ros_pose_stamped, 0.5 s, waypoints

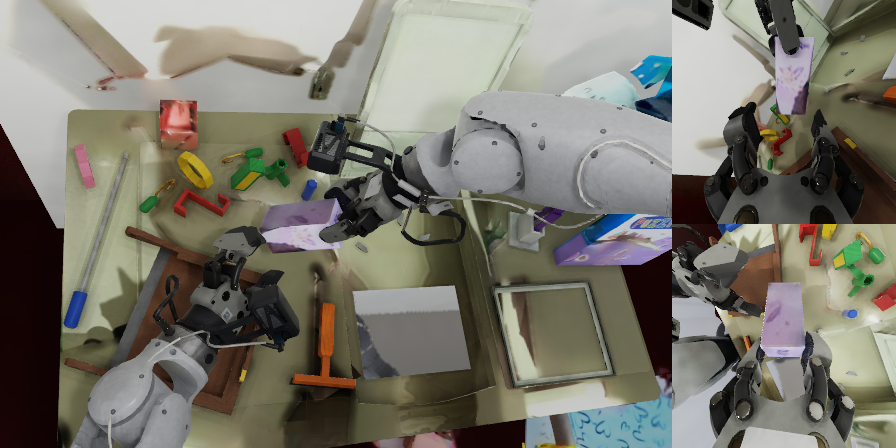R 437 -5 159, -6 56 -83, 87 -38 -32, 53. L 401 86 129, 78 -61 -11, -49 -50 -71, 71. Camera 157 193 866, 35 -26 -90, -10 -97 24
right_pose: {position: {x: 0.4365, y: -0.0055, z: 0.1588}, orientation: {x: -0.822, y: -0.488, z: -0.121, w: 0.267}}
right_gripper: {position: 0.0530}
left_pose: {position: {x: 0.4012, y: 0.0857, z: 0.1292}, orientation: {x: -0.556, y: 0.497, z: -0.665, w: 0.046}}
left_gripper: {position: 0.0705}

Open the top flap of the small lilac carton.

right_pose: {position: {x: 0.4364, y: -0.0055, z: 0.1588}, orientation: {x: -0.822, y: -0.488, z: -0.122, w: 0.266}}
right_gripper: {position: 0.0120}
left_pose: {position: {x: 0.3993, y: 0.0745, z: 0.1255}, orientation: {x: -0.542, y: 0.510, z: -0.666, w: 0.049}}
left_gripper: {position: 0.0697}
